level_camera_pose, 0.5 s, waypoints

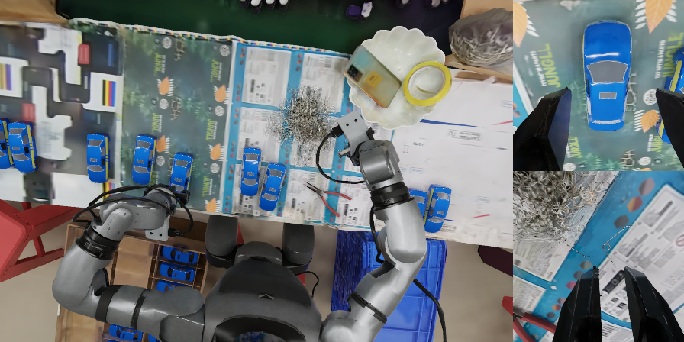R 233 765 -82, -1 100 -1, 89 1 46, 18. L -201 729 -182, -2 100 -1, -98 -1 20, 61. Camera 804, 0 98 -18, 100 0 0
R558691230499600499589501546018 L450682204498600499402499520061

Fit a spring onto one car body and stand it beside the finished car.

R557698231500600498589501546017 L450693205500600499402500520061
